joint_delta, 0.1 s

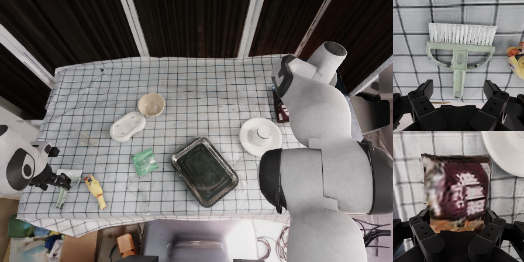R joints 11 52 -30 -82 34 125 107, 704 -394 45, 0 6 -100, 3 100 6, 76. L joints 45 12 -9 -142 19 139 -25, 327 517 57, -27 2 -96, 1 -100 -2, 77. Camera 214 -24 861, 40 3 -92, 3 -100 -2

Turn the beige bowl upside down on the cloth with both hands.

R517421498448479467479490 L473442466492454461478508
